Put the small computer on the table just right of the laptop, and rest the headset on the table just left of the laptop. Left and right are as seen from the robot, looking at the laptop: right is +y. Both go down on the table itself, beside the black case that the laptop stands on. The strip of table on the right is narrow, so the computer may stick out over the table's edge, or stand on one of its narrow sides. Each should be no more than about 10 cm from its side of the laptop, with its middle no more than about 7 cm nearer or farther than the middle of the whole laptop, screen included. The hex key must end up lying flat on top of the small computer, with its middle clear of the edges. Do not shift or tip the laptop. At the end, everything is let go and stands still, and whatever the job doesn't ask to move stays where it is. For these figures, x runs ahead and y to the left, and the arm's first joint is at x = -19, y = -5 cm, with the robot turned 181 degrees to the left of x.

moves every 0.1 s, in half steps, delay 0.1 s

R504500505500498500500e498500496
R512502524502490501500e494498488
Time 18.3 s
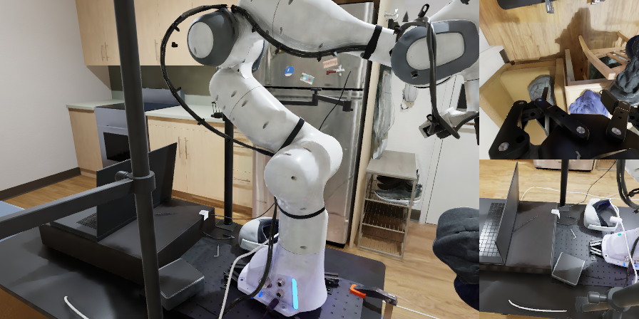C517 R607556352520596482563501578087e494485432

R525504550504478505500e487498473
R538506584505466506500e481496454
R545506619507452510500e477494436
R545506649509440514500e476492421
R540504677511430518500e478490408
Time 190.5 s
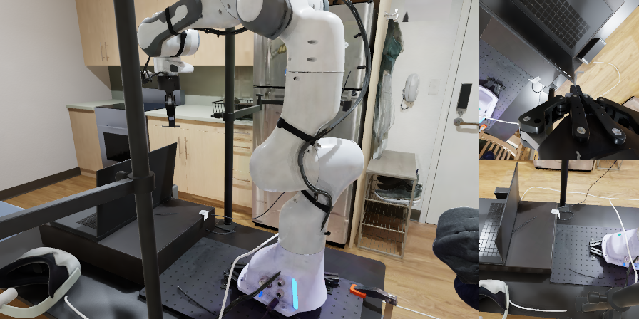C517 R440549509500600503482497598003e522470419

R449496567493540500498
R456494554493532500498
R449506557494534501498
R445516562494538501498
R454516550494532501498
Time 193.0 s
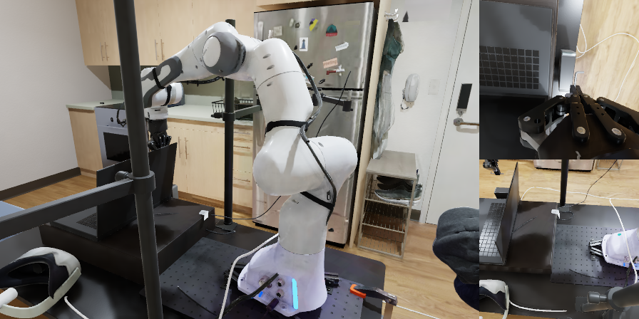C517 R421590537502600501542498591003e502494453

R491522496496504505498
R489518495496504505498
R489512495496504505498
R490508493496502505498
R490504493
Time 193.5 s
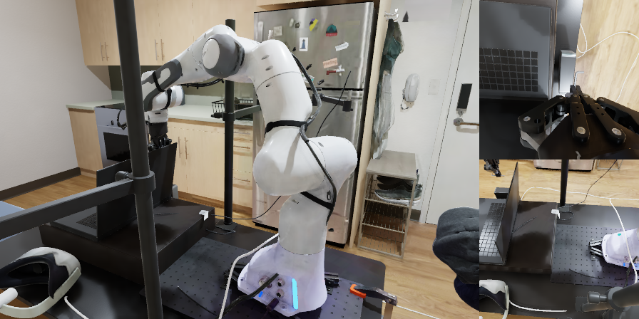C517 R421593537502600501543498590003e501495454

R490502493
R490502493
R490502493
R492502494
R495504496
R498504499
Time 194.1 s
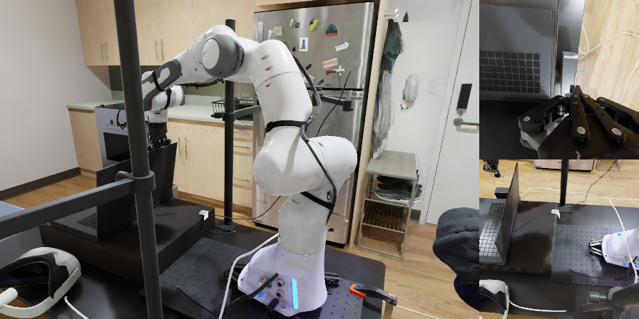C517 R420593537500600500544500590003e501495454

hold
hold
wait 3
R502530497
R504554498
R505570496
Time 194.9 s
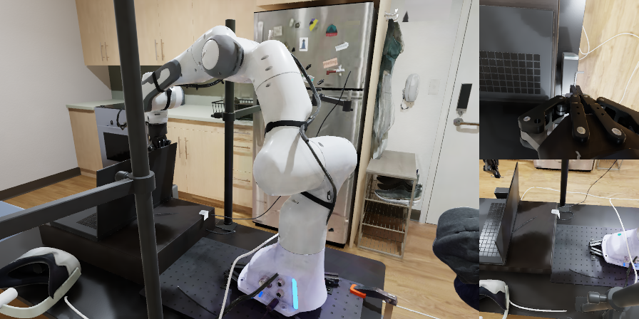C517 R420596537500600500544500590003e501496455

R505556496
R505548496
R504536498
R504532498
R506528499e488504496
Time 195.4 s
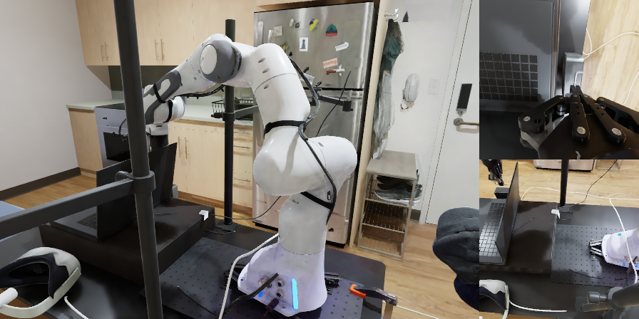C517 R420606536499600499544501590003e499498456

R506526499e487504493
R504522498
R501518496
R501518496
R502518497
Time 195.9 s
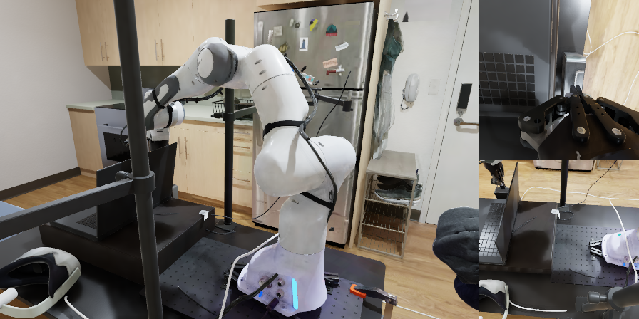C517 R421610536500600500544500590003e498499456

R502514497
R502510497
R502504497
hold
hold
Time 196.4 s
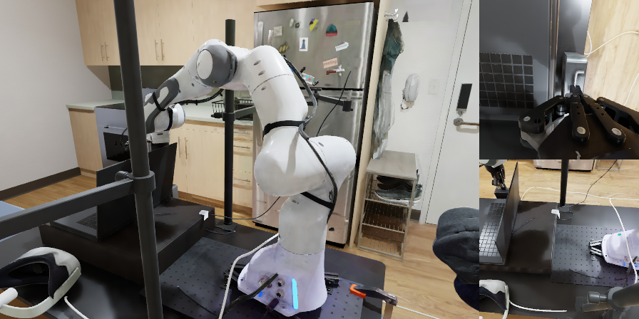C517 R421612536500600500544500590003e497500457

R501500496
R501500496
R501500496
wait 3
R501498498
R501500498
R501504498
R501506498
R500506500
R500508500
R499508502
R499508502
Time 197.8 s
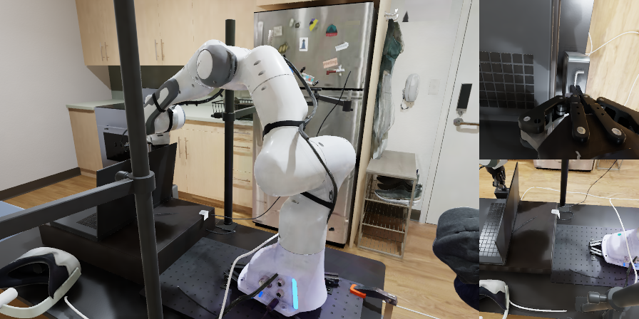C517 R421614536500600499544501590003e497500457

R500510503
R500510503
R499512504
R499512504
R499514504
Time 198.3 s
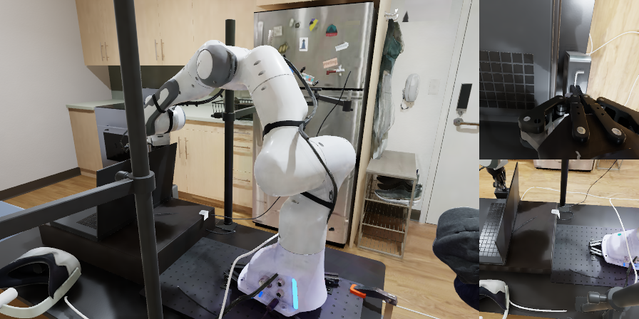C517 R421614535500600499544501590003e497500457

R499516504
R499518504
R499520504
R499520504
R499520504
R500500500
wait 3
R500500500500500500524
R500500500500500500524
R500500500500500500521
R500500500500500500511
hold
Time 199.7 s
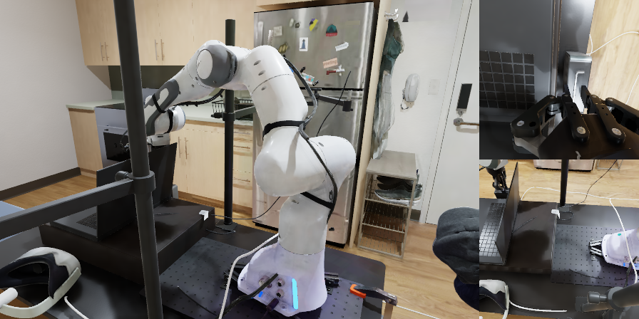C517 R421614535500600499544501590027e497500456

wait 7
R499466502
R499434502
R499400502
R500378500
R501368496
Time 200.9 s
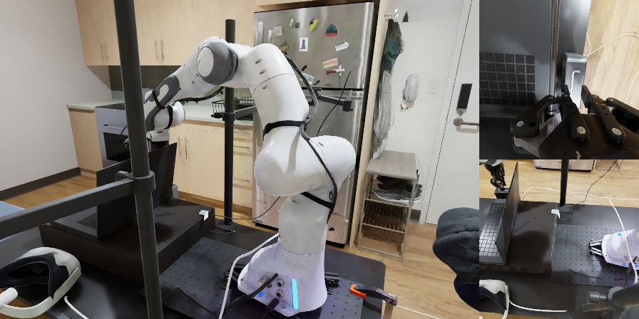C517 R421606536499600501544499590027e499497455

R497370493
R499408492
R499446492
R500476493
R500492493494500498500
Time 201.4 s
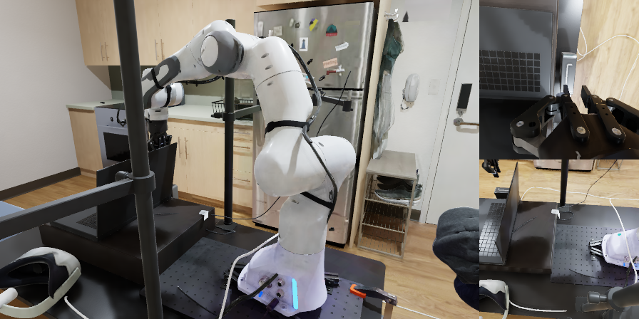C517 R421590536499600502544499590027e501492451

R500494493494500498500
R499494494
R499494494
R498494496
R498492496
R498492496
R498492496
R498492496
R498492496
R497494498
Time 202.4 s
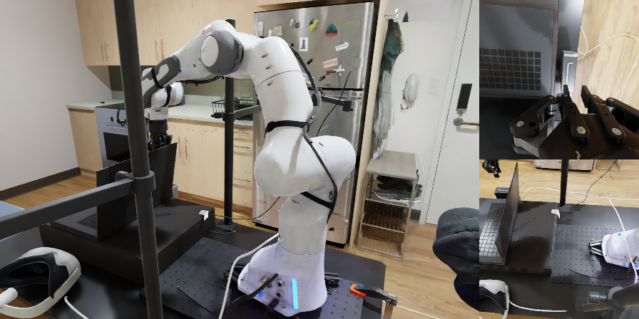C517 R421590536500600501544499590027e501492451

R497496500
R496500502
R498502503
R498502503
R498502503
R498502503
hold
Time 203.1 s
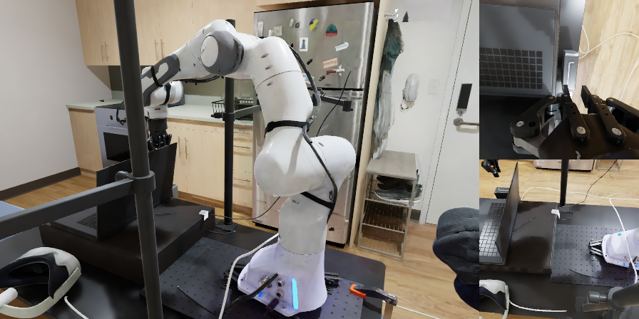C517 R421589535500600500544500590027e501493451

hold
hold
hold
hold
hold
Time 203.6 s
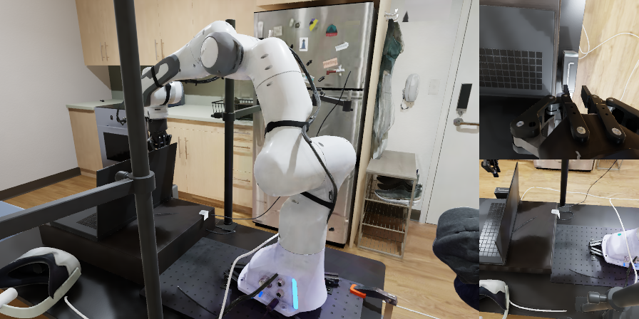C517 R420589536500600499544501590027e501493452

hold
hold
hold
hold
hold
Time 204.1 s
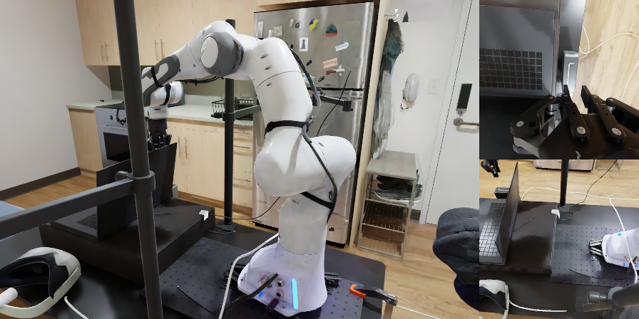C517 R420589536500600499544501590027e501493452

hold
hold
hold
hold
hold
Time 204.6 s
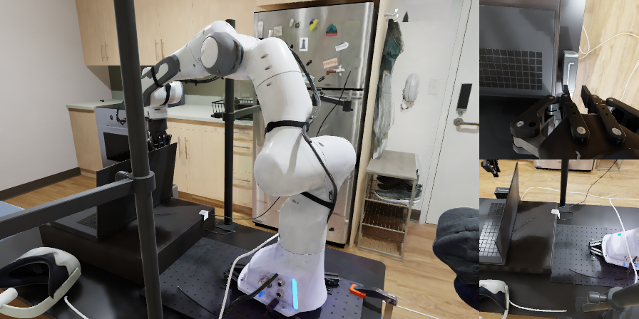C517 R420589536500600499544501590027e501493452

done
